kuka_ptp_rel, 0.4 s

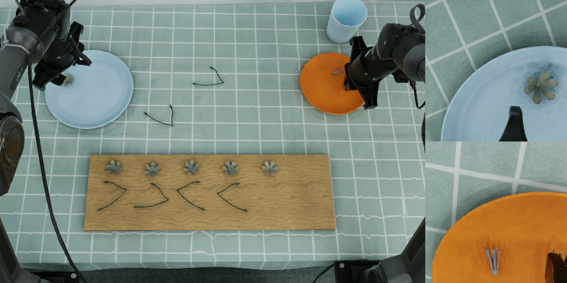R joints -2 118 -74 5 44 72, 408 -312 29, 13 2 -99, -99 -11 -13, 6. L joints -7 122 -91 11 62 -78, 433 278 70, 10 18 -98, 89 -46 1, 43. Camera -2 10 847, 34 -3 -94, -3 -100 2

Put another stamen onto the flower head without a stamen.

R: PTP_REL {A1 11.41, A2 -10.83, A3 10.56, A4 -1.92, A5 3.31, A6 -4.14}
R: GRIP(0.0)
